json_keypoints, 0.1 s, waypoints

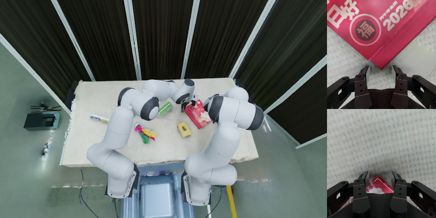R 466 -406 23, 1 0 -100, -99 13 0, 42. L 532 -140 18, -1 1 -100, -99 13 1, 42. Camera -190 -17 1230, 50 2 -87, 8 -100 2
{"right": {"points": [465.3, -406.3, 143.4, 496.5, -409.9, 23.6, 435.4, -402.0, 23.3]}, "left": {"points": [533.1, -141.6, 138.4, 501.2, -136.4, 18.8, 562.6, -144.2, 18.1]}}

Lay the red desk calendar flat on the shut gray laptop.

{"right": {"points": [469.7, -408.9, 133.6, 500.8, -412.3, 13.7, 439.6, -404.7, 13.5]}, "left": {"points": [532.0, -140.8, 134.3, 500.7, -136.7, 14.4, 562.5, -143.9, 14.2]}}
